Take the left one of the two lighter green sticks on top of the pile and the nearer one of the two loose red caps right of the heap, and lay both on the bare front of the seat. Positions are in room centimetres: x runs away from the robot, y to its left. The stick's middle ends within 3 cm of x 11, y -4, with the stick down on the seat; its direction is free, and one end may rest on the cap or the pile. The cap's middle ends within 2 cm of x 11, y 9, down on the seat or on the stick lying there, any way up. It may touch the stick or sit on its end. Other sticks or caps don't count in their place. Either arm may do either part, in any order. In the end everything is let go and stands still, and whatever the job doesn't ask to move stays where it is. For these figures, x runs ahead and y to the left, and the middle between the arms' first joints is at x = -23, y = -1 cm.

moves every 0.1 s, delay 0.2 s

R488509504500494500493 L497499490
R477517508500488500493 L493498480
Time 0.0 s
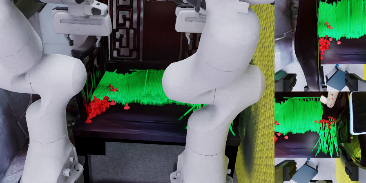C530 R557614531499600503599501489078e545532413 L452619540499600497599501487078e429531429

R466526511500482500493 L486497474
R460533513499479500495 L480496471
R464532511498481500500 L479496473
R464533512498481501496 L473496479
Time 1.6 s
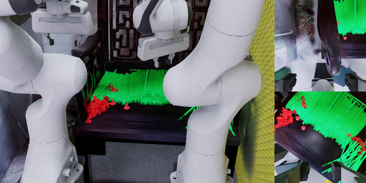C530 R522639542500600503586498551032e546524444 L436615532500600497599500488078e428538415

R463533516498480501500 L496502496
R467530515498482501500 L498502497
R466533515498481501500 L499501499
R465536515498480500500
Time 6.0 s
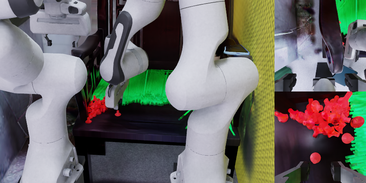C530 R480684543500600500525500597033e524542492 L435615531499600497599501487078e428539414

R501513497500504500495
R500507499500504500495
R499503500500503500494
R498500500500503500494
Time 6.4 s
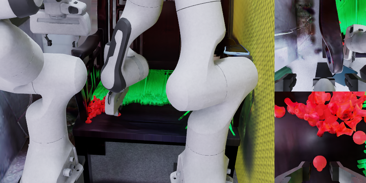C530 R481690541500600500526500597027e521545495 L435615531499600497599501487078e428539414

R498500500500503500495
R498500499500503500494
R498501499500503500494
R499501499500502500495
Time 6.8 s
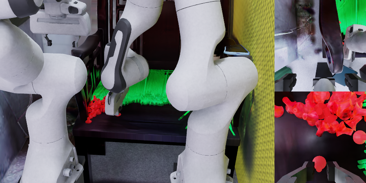C530 R480690541500600500526500596016e521545495 L435615531499600497599501487078e428539414

R499501499500501500495
R499501499500500500495
R499500499500500500495
R499500499500500500495
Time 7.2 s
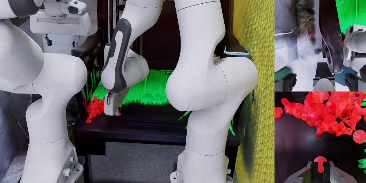C530 R480690541500600500528500596007e521545495 L435615531499600497599501487078e428539414

R499500500500500500495
R496490501500500500507
R492479502
R489482502
R491486501
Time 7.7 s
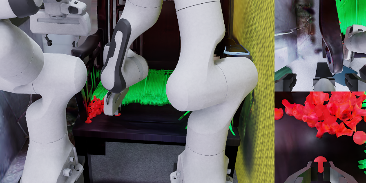C530 R479689541500600500528500596007e521545495 L435615531499600497599501487078e428539414

R494493499
R496498499
R496501499498501498500
R495503499498501498500
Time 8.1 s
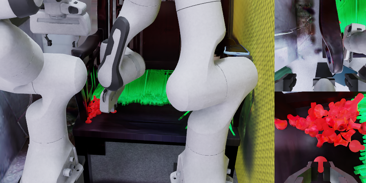C530 R476687542498600502528499596007e521544494 L435615531499600497599501487078e428539414

R496503500498500498500
R498502500498500498500
R501501500498500498500
R502499500498501498500
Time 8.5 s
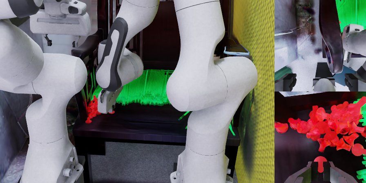C530 R474688542498600502528499596007e520545494 L435615531499600497599501487078e428539414

R503499500
R502498500
R501498500
R501498500
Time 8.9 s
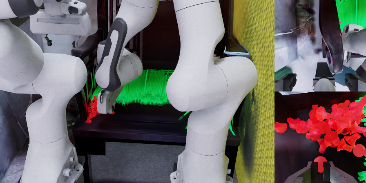C530 R474688542499600501528500596007e519546495 L435615531499600497599501487078e428539414

hold
hold
hold
hold
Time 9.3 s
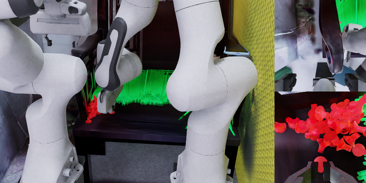C530 R474688542500600500529500596007e519546495 L435615531499600497599501487078e428539414

hold
hold
hold
hold
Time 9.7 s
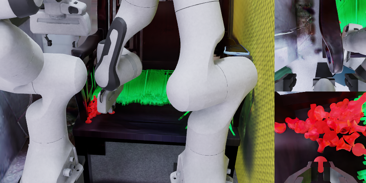C530 R474688542500600500529500596007e519545495 L435615531499600497599501487078e428539414

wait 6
R502503499
R502506499
R501507499
R501508500
R500508501501499500517
R500507502501499500517
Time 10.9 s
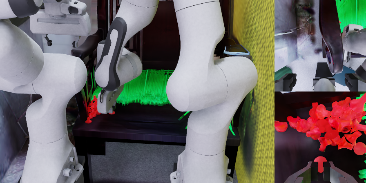C530 R474688542501600499529500596007e520545494 L435615531499600497599501487078e428539414

R499507503501499500510
R499507503
R499507503
R499507503
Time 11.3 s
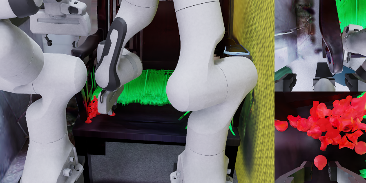C530 R475688541501600499529501596024e519545494 L435615531499600497599501487078e428539414

R499507503
R498505504
R498490506
R499474507
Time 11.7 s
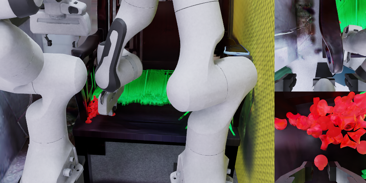C530 R475690541501600499529501596023e519546494 L435615531499600497599501487078e428539414

R507467516501498502500
R517463524500497503500
R523466526499497503500
R528475530499497503495
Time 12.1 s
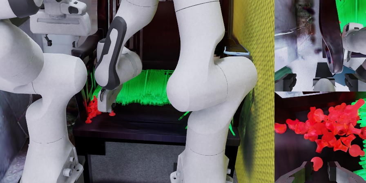C530 R474686544499600501527499596023e520545494 L435615531499600497599501487078e428539414

R529484532499496503495
R526491530498496503494
R525494532497496503495
R524497534497496503494
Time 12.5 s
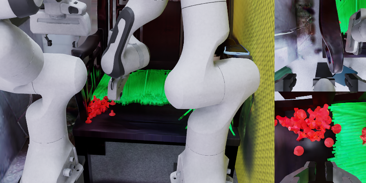C530 R482680555496600504523497597015e528542494 L435615531499600497599501487078e428539414

R522498534497496504495
R522499536497496504495
R522500537497495504500
R521500536497495504500
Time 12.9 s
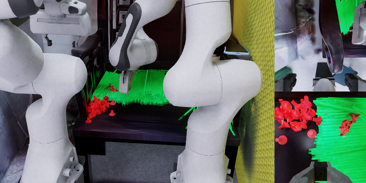C530 R491679565493600504518497598000e533543498 L435615531499600497599501487078e428539414

R520502534498496505500
R517503531497497505500
R514504526497497504500
R510503521497498504500
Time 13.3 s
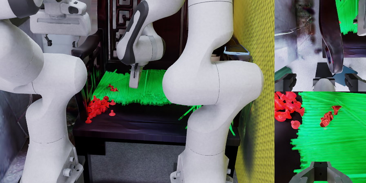C530 R498679576490599504513497599000e539547503 L435615531499600497599501487078e428539414

R506502516497498503500
R504503511497499503500
R502504507497500502500
R502505505497500502500
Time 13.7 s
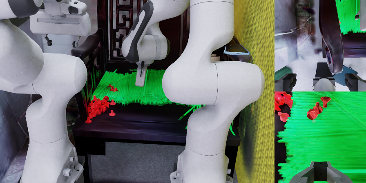C530 R503681583488599504510497599000e542550507 L435615531499600497599501487078e428539414

R502505504497500502500
R503505504497500502500
R504505505497501502500
R503504504
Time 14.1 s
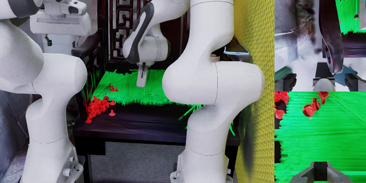C530 R504684584488599503509498600000e543552508 L435615531499600497599501487078e428539414

R502501504
R501499503
R501497502
R501496501
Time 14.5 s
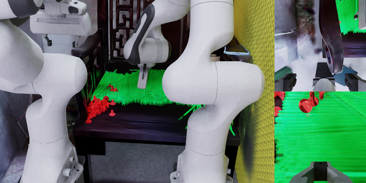C530 R504686585487599503510498600000e543554510 L435615531499600497599501487078e428539414

R501496501
R500496500
R499497500
R499498499
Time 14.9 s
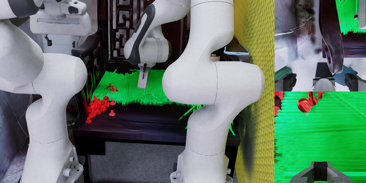C530 R505686586487599502510499600000e544554510 L435615531499600497599501487078e428539414

R499499499
hold
hold
hold
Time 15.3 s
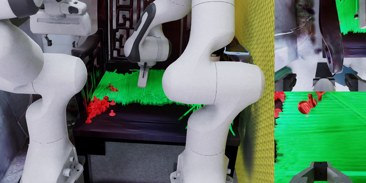C530 R504685586486599501510500599000e545554510 L435615531499600497599501487078e428539414

hold
R503500499
R506500499501501499500
R507501499
R508501498
R507504498
R505507498
R504509496
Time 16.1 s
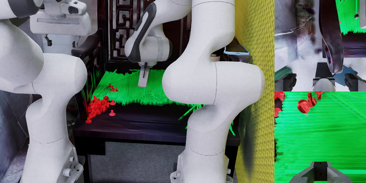C530 R505685586486599501511500599000e545554510 L435615531499600497599501487078e428539414

R503511496
R502509492
R502507490
R502505490
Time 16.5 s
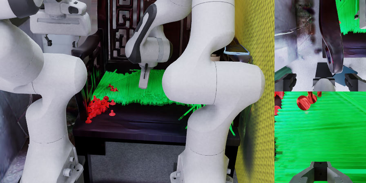C530 R506687585486599500511502599000e545554511 L435615531499600497599501487078e428539414

R502504488
R502504485
R501504482
R501504481
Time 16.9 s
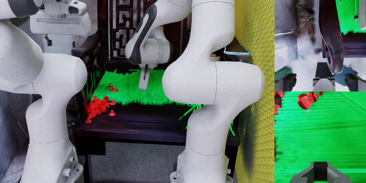C530 R506687584486599500511501599000e545555511 L435615531499600497599501487078e428539414

R501504482
R501504485
R501504487
R502504488
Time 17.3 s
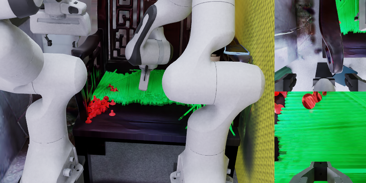C530 R506687583486599501511501599000e545554510 L435615531499600497599501487078e428539414

R502504489
R502504489
R502504490
R502504491
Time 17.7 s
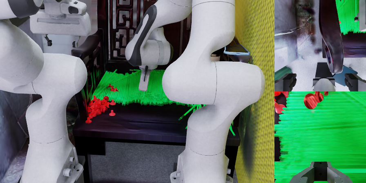C530 R506687582486599501511500599000e545553510 L435615531499600497599501487078e428539414

R502504492
R502504493
R502504493
R502504494
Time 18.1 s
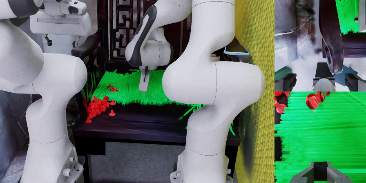C530 R506687581486599502510500599000e545553510 L435615531499600497599501487078e428539414

R502504495
R502504495
R502504495
R502504494
R502504492
R502504492
R502504493
R500499496
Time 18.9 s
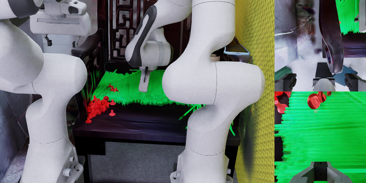C530 R506687580486599502510500599000e545553509 L435615531499600497599501487078e428539414

R498495499
R497488499500503499500
R496481499500505499500
R496478497499513498500
R496476494498520498500
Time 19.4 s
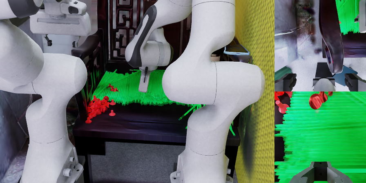C530 R505687580486599502510500599000e545552509 L435615531499600497599501487078e428539414

R497478490497525497518
R499481487497527497518
R501485485498528496512
R502488484498528496500
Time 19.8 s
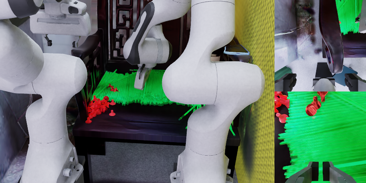C530 R504683578487599502527501596013e543549506 L435615531499600497599501487078e428539414

R502490484498529497500
R502491484499529497500
R502492485499529498500
R502492486500529498500
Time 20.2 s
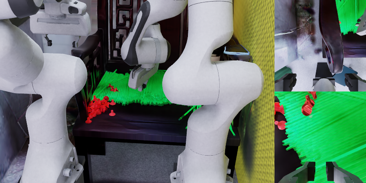C530 R505682573491600502552504585017e539546502 L435615531499600497599501487078e428539414

R501492487501529498500
R501492487501529498500
R500492487501529498500
R500492487501529498500
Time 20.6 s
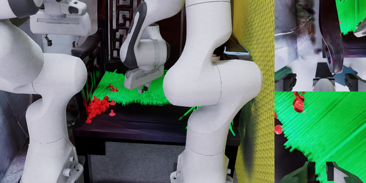C530 R506682568494600501573504568017e535544499 L435615531499600497599501487078e428539414

R500493487501529498500
R500493487501529498500
R499495487501529498500
R499497488501529498500
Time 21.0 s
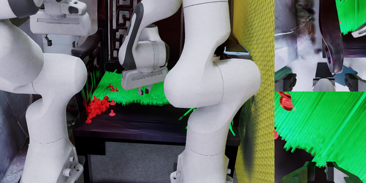C530 R507682563497600500589503546017e532542496 L435615531499600497599501487078e428539414

R499500490501529498500
R499503492501529498500
R498506496501529499500
R498508499501527499500
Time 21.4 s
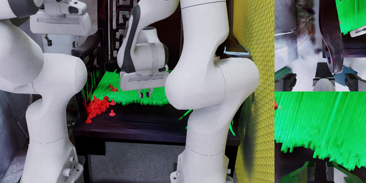C530 R508683559499600498598501520017e529542494 L435615531499600497599501487078e428539414

R497507503501521499500
R497509505502513499500
R496509506502508499500
R496510508503506499500
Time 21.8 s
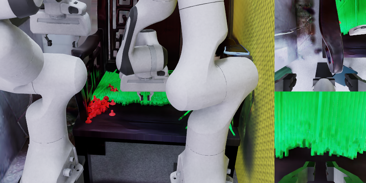C530 R508685556500600497600500497017e527542494 L435615531499600497599501487078e428539414

R496511508503505500500
R495511509503504500500
R495508509502503500500
R494505510502503500500
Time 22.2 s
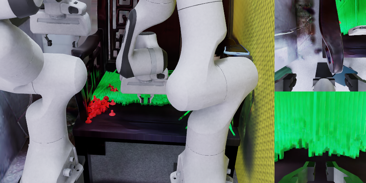C530 R509688556501600497600499493017e526543495 L435615531499600497599501487078e428539414

R493502511503503500500
R493501511503503500500
R493501510503502500500
R493501510503502500500
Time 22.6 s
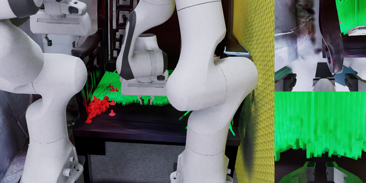C530 R509689555501600496600499492017e525544496 L435615531499600497599501487078e428539414

R495502508
R497502506
R499502503
hold
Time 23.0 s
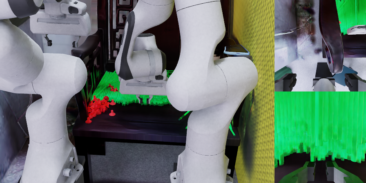C530 R507689557501600499600499491017e525545496 L435615531499600497599501487078e428539414

hold
hold
hold
hold
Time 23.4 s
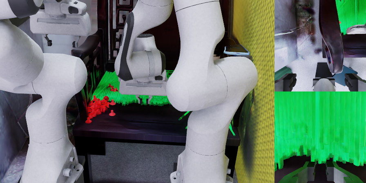C530 R507690558501600499600499490017e524546497 L435615531499600497599501487078e428539414

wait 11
R500499503
R500500506
R500500506
R501500508
R502501510
R502501509
R502502509
R502503509
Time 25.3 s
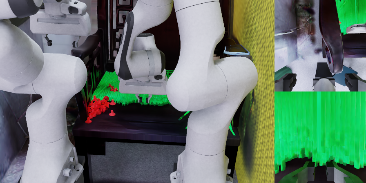C530 R507689560501600500600499490017e524546497 L435615531499600497599501487078e428539414

R502504509
R503504509
R503505507
R503506506497500500500
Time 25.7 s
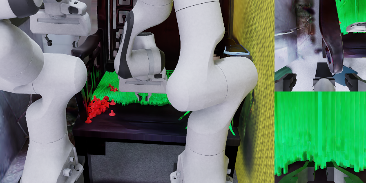C530 R506688561500600501599500490017e524546497 L435615531499600497599501487078e428539414

R503506504497500500500
R503506504497500500500
R503505504497499500500
R503505504497499500500
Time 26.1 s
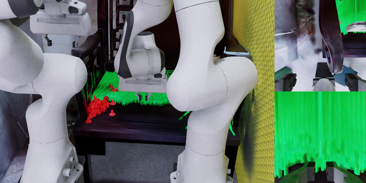C530 R506688562500600502599500490017e524546497 L435615531499600497599501487078e428539414

R503505503497499500500
R501504502
R500502501
hold
